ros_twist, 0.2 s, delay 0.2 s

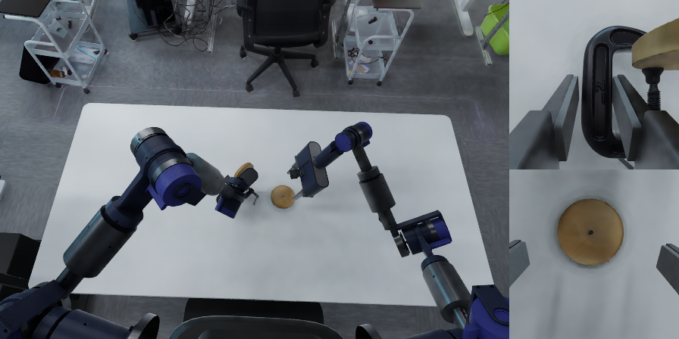R 511 -114 112, -4 36 -93, 98 18 2, 90. L 496 91 62, 32 9 -94, 71 -68 18, 23. Camera 17 15 1236, 44 1 -90, 5 -100 1

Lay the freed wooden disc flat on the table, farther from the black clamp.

right_twist: {linear: {x: 0.009, y: -0.010, z: -0.044}, angular: {x: 0.01, y: -0.02, z: 0.11}}
right_gripper: {position: 0.090}
left_twist: {linear: {x: 0.029, y: 0.033, z: -0.021}, angular: {x: 0.14, y: -0.12, z: 0.04}}
left_gripper: {position: 0.000}
